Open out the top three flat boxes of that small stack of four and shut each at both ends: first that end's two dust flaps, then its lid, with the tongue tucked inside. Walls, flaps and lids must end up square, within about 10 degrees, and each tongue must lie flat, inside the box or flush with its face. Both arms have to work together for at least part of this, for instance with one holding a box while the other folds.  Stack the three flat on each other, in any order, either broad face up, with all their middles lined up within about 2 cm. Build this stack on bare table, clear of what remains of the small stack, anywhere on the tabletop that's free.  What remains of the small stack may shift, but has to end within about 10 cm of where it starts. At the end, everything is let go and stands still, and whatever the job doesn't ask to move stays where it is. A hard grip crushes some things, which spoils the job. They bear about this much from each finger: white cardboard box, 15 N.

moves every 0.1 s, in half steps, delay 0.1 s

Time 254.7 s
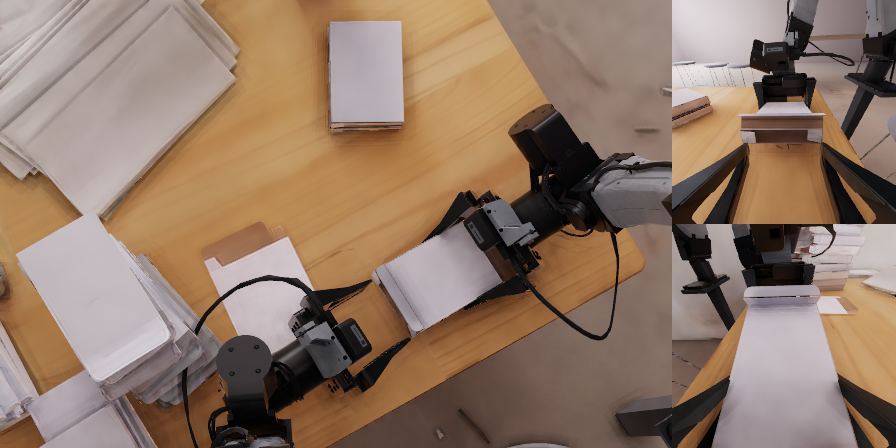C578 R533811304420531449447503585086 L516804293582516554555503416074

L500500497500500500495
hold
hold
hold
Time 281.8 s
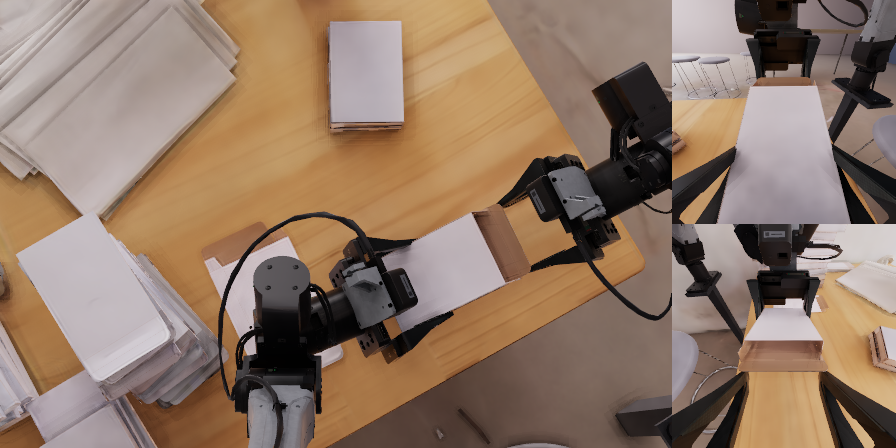C578 R549789311420547462458501591072 L528795300589524539540499408086

R503496503497504500495
R507498507500504497504
R512498508501502496506
R506496503500502494528
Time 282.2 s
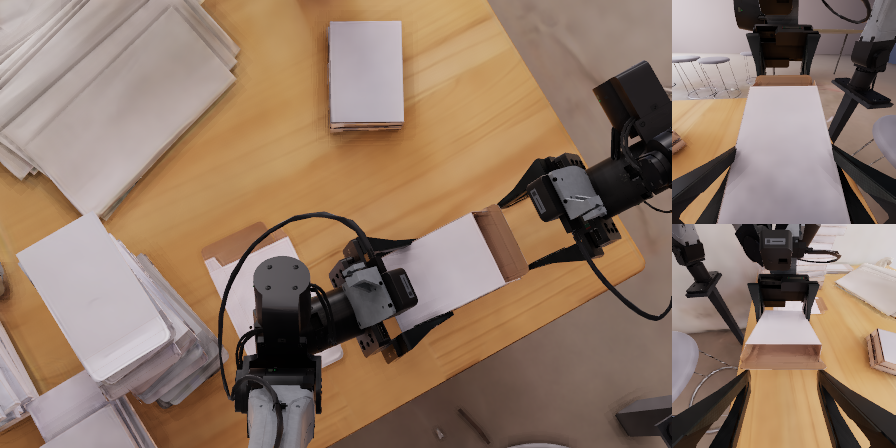C578 R549788311421548462458502591074 L528795300589524539540499408086

R500494497500500494524
R497490494501500496512
R498484496
R500488497
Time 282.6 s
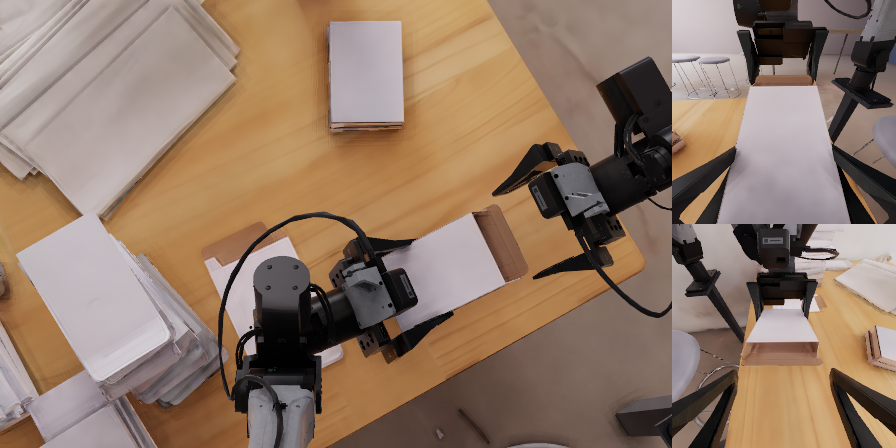C578 R550787312421550464459501591098 L528795300589524539540499408086

R498494496
R498498496
R498500496
R498500496
R498500496
R498500496
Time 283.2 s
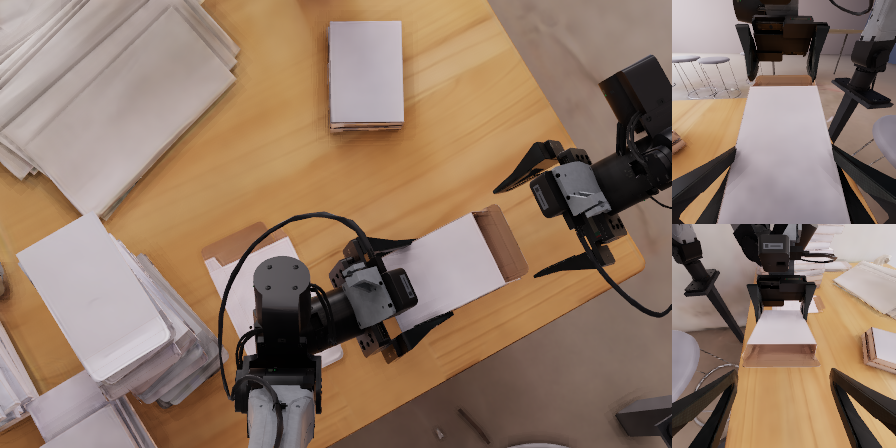C578 R550786312421550464459500591098 L528795300589524539540499408086

R498500496
hold
hold
hold
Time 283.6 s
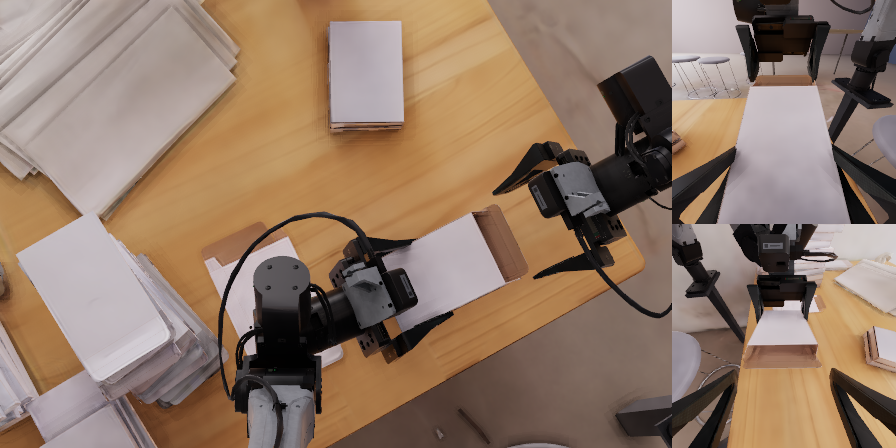C578 R550786312421550464459502591098 L528795300589524539540499408086

hold
R495504487496498504500
R491510478490498507500
R491520475486498506500
R495530470480500503500
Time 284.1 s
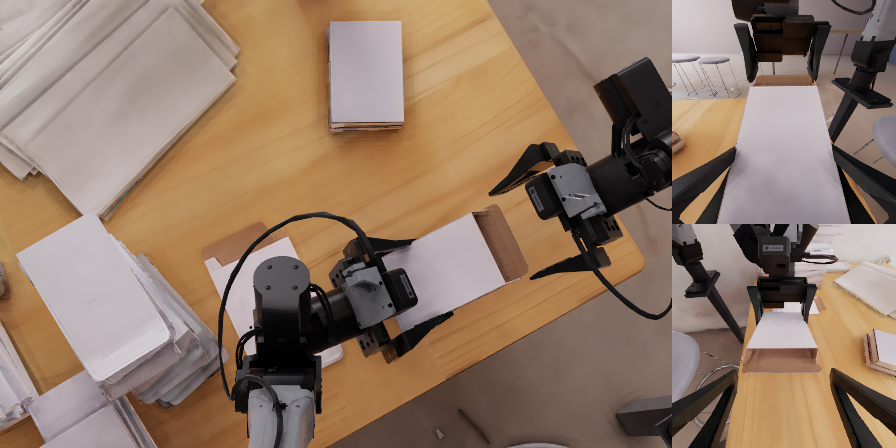C578 R548787311421549463458501591098 L528795300589524539540499408086

R498516484489500503500
R500502497496500502500
hold
hold
